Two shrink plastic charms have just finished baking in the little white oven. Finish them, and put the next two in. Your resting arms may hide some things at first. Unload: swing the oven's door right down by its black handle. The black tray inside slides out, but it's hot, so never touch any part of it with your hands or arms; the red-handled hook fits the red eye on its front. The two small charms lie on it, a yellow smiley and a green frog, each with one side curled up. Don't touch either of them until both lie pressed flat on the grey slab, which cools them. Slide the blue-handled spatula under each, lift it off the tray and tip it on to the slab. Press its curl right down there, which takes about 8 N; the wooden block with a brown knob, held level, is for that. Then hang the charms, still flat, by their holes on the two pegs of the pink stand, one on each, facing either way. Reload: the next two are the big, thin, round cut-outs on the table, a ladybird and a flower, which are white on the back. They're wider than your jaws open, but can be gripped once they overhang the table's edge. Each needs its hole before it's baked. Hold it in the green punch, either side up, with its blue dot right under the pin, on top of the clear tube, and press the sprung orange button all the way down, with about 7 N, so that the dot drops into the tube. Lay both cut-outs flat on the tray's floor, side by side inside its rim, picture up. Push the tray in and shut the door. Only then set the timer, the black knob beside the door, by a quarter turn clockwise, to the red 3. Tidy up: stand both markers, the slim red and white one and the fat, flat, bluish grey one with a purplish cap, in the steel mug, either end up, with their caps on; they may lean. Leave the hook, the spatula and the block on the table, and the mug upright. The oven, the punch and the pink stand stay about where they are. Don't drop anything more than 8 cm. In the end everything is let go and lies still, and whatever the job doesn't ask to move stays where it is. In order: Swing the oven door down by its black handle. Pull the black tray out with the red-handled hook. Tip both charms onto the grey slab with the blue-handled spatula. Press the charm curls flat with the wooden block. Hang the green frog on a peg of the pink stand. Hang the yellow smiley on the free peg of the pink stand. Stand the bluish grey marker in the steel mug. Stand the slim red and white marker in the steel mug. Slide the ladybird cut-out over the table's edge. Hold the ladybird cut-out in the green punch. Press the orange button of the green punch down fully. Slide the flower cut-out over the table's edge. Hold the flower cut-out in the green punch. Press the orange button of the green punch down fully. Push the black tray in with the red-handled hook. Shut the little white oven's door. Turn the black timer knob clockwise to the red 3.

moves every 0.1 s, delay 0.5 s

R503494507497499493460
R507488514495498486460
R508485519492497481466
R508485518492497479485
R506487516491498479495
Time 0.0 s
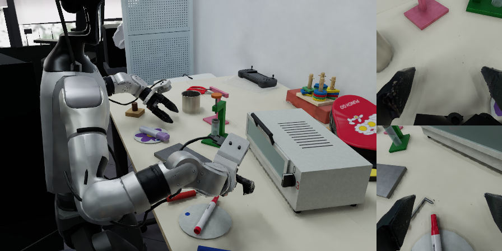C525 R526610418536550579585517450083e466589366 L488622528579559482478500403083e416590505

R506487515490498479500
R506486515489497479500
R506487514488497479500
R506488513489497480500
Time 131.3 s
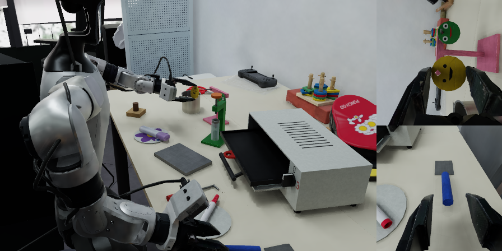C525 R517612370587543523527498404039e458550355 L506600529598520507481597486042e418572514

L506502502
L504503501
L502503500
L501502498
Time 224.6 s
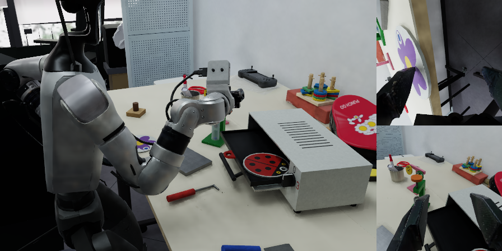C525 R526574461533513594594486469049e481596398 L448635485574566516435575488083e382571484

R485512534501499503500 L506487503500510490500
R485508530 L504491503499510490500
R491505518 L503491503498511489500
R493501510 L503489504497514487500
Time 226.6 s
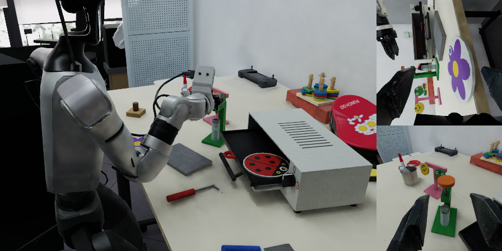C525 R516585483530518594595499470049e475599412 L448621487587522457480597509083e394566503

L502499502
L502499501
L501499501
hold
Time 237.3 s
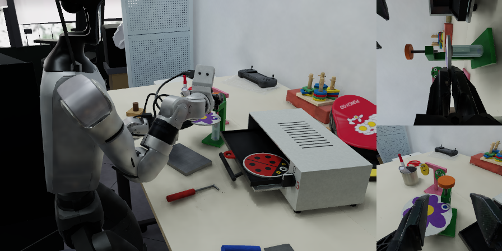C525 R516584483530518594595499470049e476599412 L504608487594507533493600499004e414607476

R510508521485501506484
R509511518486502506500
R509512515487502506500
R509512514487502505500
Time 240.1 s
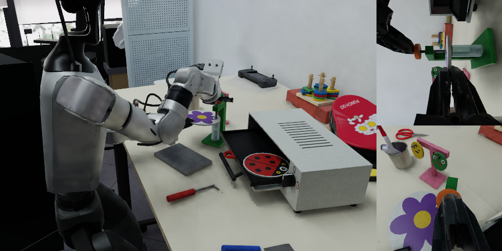C525 R521590498527549583595498470000e485585425 L504608487594507533494600499004e414607476

R494487494509498495500
R494489495508498496500
R495492494507498497500
R495493493507498497500
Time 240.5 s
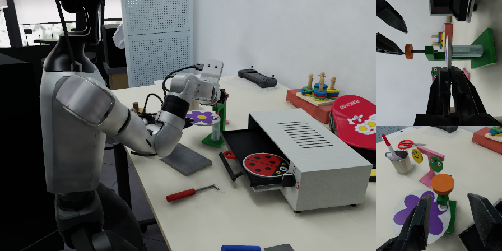C525 R520588490530539587595500467046e483590421 L504608487594507533494600499004e414607476

R496493494507499497500
R496493493507499497500
R496493493507499497500
R497492495506499497500
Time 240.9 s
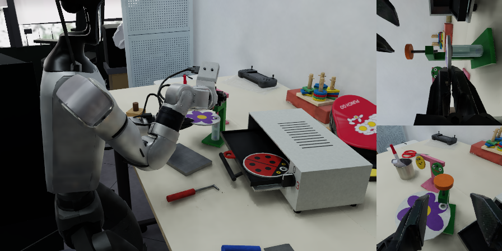C525 R519587487531529591595499468050e480595416 L504608487594507533494600499004e414607476

R498493497504499498500
R499494499503499498500
R499495500
R499496500
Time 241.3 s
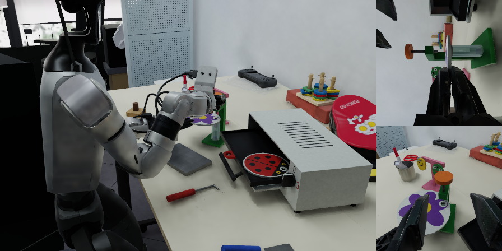C525 R517587484531523592595499468050e477598413 L504608487594507533494600499004e414607476

R498496500
R499497500
R499498500
hold
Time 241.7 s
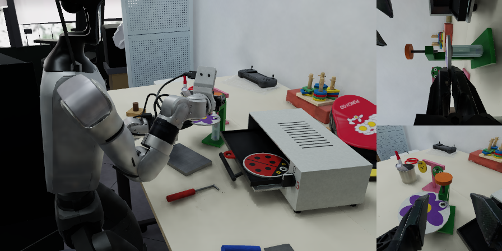C525 R517586483531520593595499468050e476599412 L504608487594507533494600499004e414607476

hold
hold
hold
L499496500
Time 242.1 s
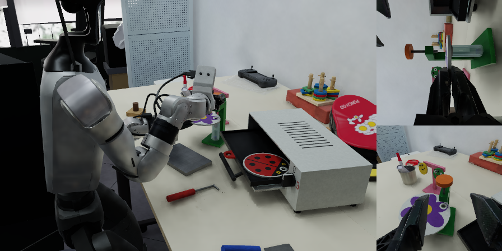C525 R517585483531519593595499469050e476599412 L504608487594507533494600499004e414607476

L497493500500502501496
L486493499500505500496
L477494499501507499496
R496510490500502500490 L472493498500507498496
R492519481500505500490 L472492499499507498496
R489522474502507497495 L483492500499505498496
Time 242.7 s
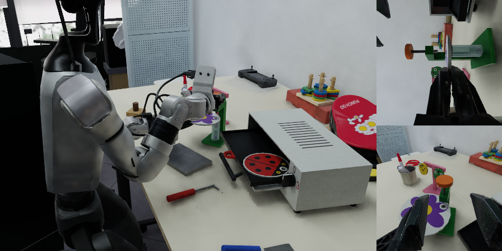C525 R517585483531518593595499469050e475599412 L503608487594507533493600498004e413606476

R489519473504508494500 L495489501500502496496
R489515476505508494500 L501491501501500496496
R488513476506508493500 L501494502501499497496
R488514474507509494500 L501494502501499497496
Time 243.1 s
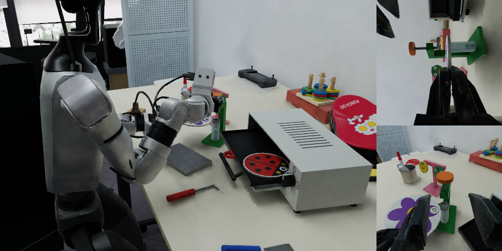C525 R516586482531518593595500469046e474600411 L496607486596509526490600500004e405603479

R489511477506508494500 L501494502501499497496
R489509477505509496500 L500496502
R487514474503510498500 L500497502
R487515473503510500500 L500498502
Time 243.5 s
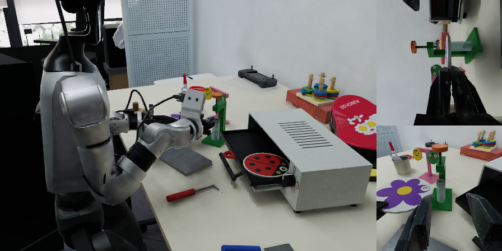C525 R512596472540516590591500459041e460606402 L492607485597510521490599498004e400599481

R486512472500510502500 L489498496499504501496
R485513469497511504500 L478498490497508503496
R486510470496511505500 L475498486495509504496
R485508471495511506500 L486494478493512504496
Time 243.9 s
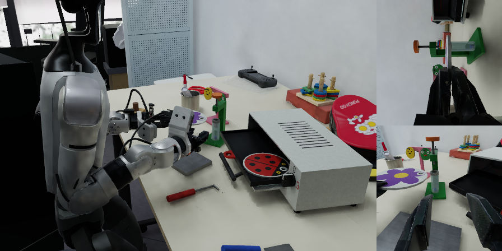C525 R508602462551508586586499449041e446606394 L492606485597508521492600498004e400599481

R484509469493511508500 L496492471492516505496
R488506478494507506500 L499495477494512504496
R488505478493507506500 L511498479494512506496
R486507473492509508500 L523497478494513507496
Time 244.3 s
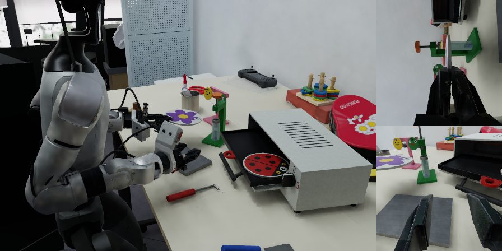C525 R503609451562511578578502437041e432602389 L488606484598510518490600500004e397596483

R486508473492508508500 L524498477494514507496
R487505473492507507500 L525502481494512508496
R485506470492508507500 L530503484495511509496
R484506468492508507500 L533504486495510509496
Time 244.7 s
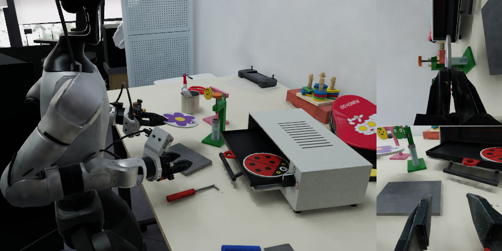C525 R498611440571521567568503427041e422594386 L485603476599515501485599495004e394591487

R486504471494506505500 L533506489496509509496
R487501472496505503500 L535506492496508508496
R486502473497505503500 L537504494497508507496
R490501482498503502500 L538504496497507507496
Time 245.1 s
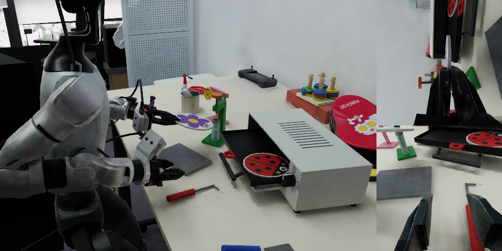C525 R494613431574533558561503421041e415588385 L495600470597520485479598494004e405597491

R494503492 L537504498498505507496
R496503497 L534504500498504506496
R495505498 L526503501498503505496
R495504498 L521503502498503504496
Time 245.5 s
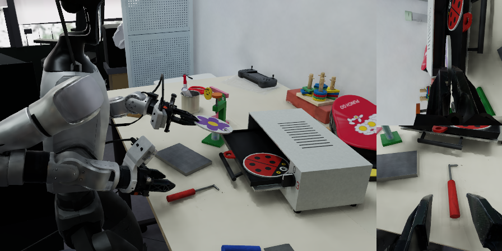C525 R489615420577541549554500416041e410579384 L508599465593525474472596494004e422601494

R495504498 L519500502498502502496
R497504499 L517498502
R498502499 L515496502498501501496
R498502499 L512496502
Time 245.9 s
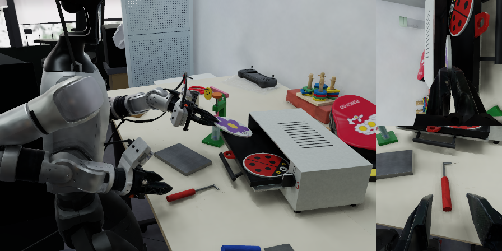C525 R488614418578541547552499415041e408576384 L520599464590529468468594495004e435600495

L511496501
L510496501
L511495501498501500496
L511494501
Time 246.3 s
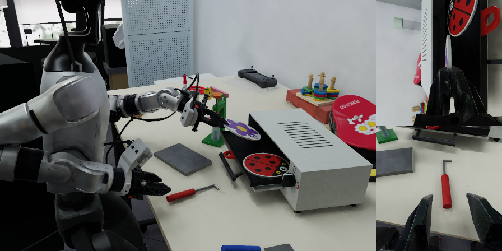C525 R488615417578542547552499415041e408576384 L526600464588532465464593495004e441599495

L508494501
L505494501
L503494501
L503494501
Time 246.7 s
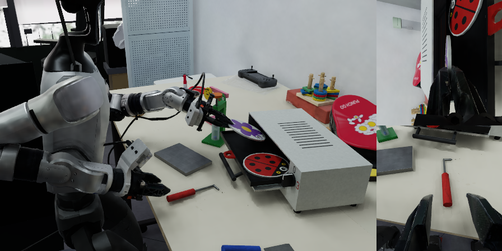C525 R487615417577543547552499415041e408575384 L530600464587533464463593495004e445597495

L503494501
L503494501
L502495501
L502496501
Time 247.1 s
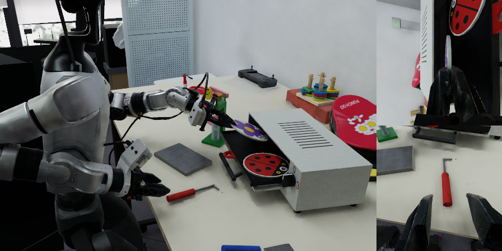C525 R487615417577543547552499415041e408575384 L531600464587534464462592495004e446597495

L501497501
L501498501
hold
hold
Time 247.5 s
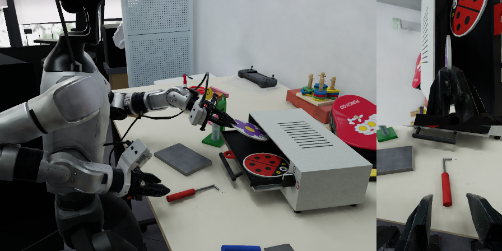C525 R487615417577543547552499415041e408575384 L532600464587533463462592495004e447597495

hold
hold
L503503501499500506496
L505505502498499512496
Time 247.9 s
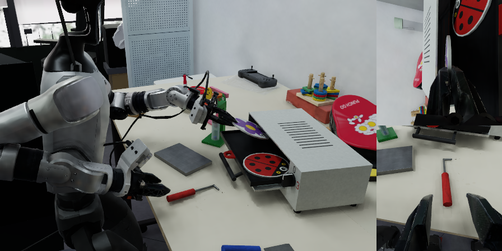C525 R487615417577543547552499415041e408575384 L532599464587533463463593494004e447596495

L504509502498499510496
L502511502498499506496
L500509501
L500505499
L499502499
L499502499
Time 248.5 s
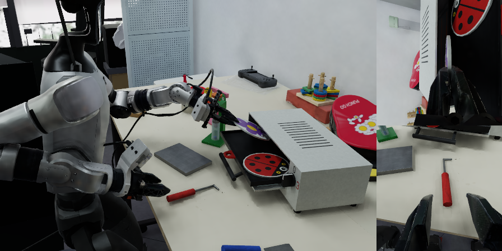C525 R487615417577543547552499415041e408575384 L533599464585538463457590493004e449595494

L499502499500500500518
L499502499500500500518
L499502499500500500513
hold
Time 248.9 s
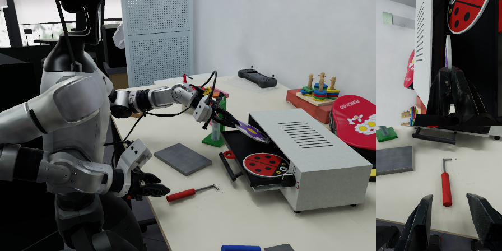C525 R487615417577543547552499415041e408575384 L534601465584540463454588492004e450595494

hold
hold
hold
L496498499499500506500
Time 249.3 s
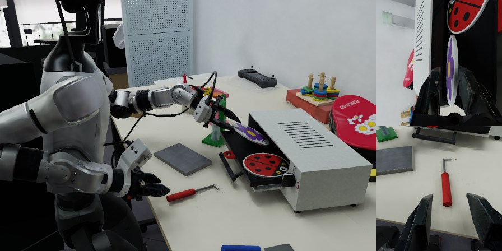C525 R487615417577543547552499415041e408575384 L534601465584540463454588491020e450595494

L491496498498500512500
L488494498497500516500
L488492499496500516500
L485491499497499511500
L484491499498499505500
L485491499
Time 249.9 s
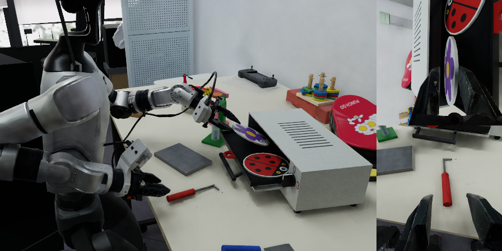C525 R487615417577543547552499415041e408575384 L533602464582544463450586492021e450595494

L488493501
L490494501
L492495502
L493496503
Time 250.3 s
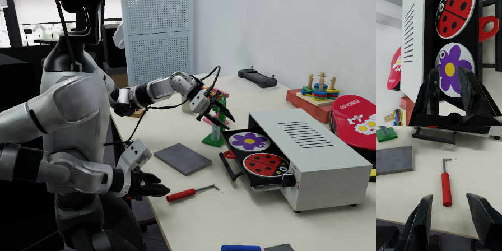C525 R487615417577543547552499415041e408575384 L528599463574555461437577489021e452593495

L493497503
L493497503
L495498503
L498499504
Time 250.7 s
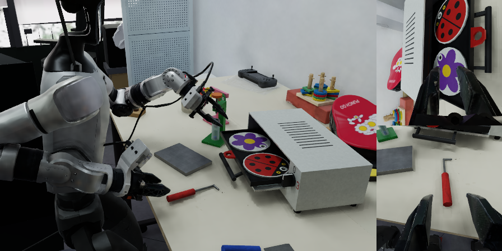C525 R487615417577543547552499415041e408575384 L523596461573555459437576488021e450594495

L500500505
L500501505
L500501504
L500501504
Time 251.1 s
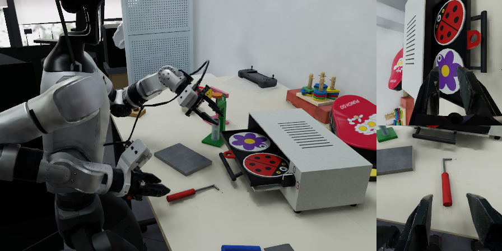C525 R487615417577543547552499415041e408575384 L521595461573554459437577488021e449594496

L501501504
L500501502
hold
hold
hold
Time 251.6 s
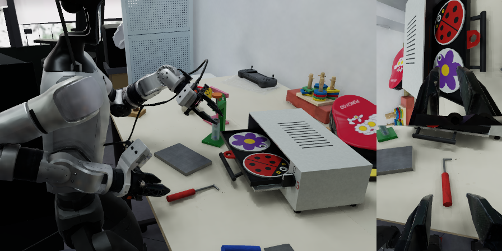C525 R487615417577543547552499415041e408575384 L520595461573555460437577488021e449595496

hold
R505507503 L492498512499494498539
R510514506 L483496525498489495539
R508514505 L486493521498490494524
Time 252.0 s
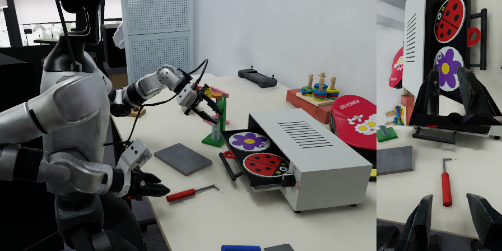C525 R487615417577543547552499415041e408575384 L520595462574555460437577488021e449595496

R506514503 L486488521500493492506
R507514504 L483488525501493492500
R509514506 L480489528501494492500
R508512505 L479485526501496490500
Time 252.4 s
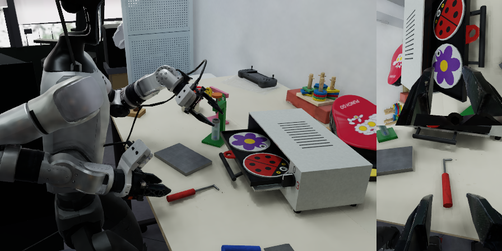C525 R488616418577542547553499415041e408577384 L518596464575555463437576485044e446595496

R507510505 L478485526501497490500
R507508505 L478485525502497490500
R507508505 L477483525501498490500
R507508505 L476482526501498491500
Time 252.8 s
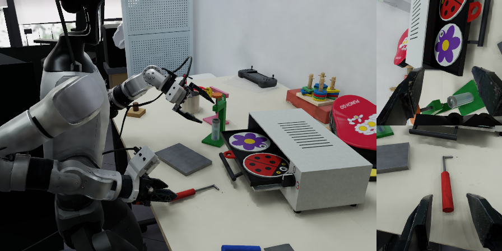C525 R491620419577542547552499415041e412582384 L512594474582550473444580478059e436597499

R507507505 L476482525501498491500
R505505504 L475482524500497492500
R503502503 L472483524498496494500
R502500502 L473483523497496495500e478499488
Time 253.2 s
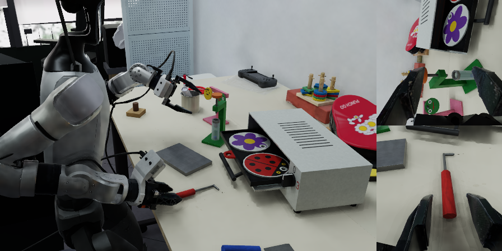C525 R494624421577543547552499415041e414586385 L504591485588542480454586477059e423597500

R501499502 L471483521495495496500e481500486
R502499502 L469486522493493499500
R502499502 L467488522492492501500
R501499501500500499460 L466488519491492501500
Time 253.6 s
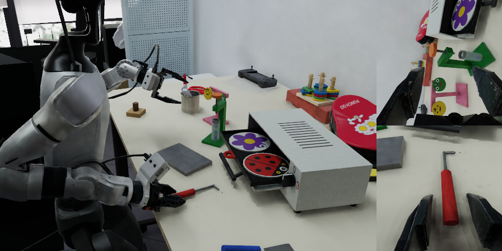C525 R496626422577543547552499415041e416589385 L497588494592536484461589476059e412595499

R500500500500500500460 L467491516491492502500
R500500500500500500475 L470493514491493502500
R500500500500500500486 L477495510493495502500
R500500500500500500486 L481498508494497501500
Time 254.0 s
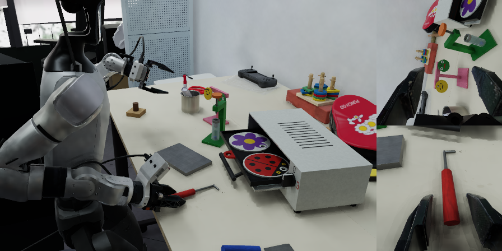C525 R496626422577543547552499415041e416589385 L486583503594532490466589469059e404594495

R500500500500500500486 L484501507495497501500
L485502506496498501500
L488502504497499501500
L490502503
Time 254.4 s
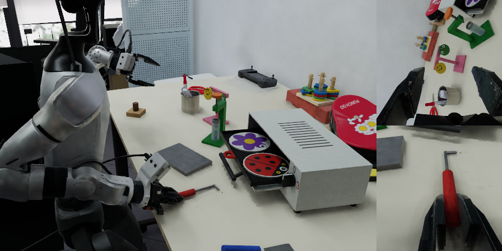C525 R496626422577543547552499415015e416589386 L474579510594534498469585457059e398593490

L491503503
L491503503497500501500
L491503503497499501500
L492502501497500501500
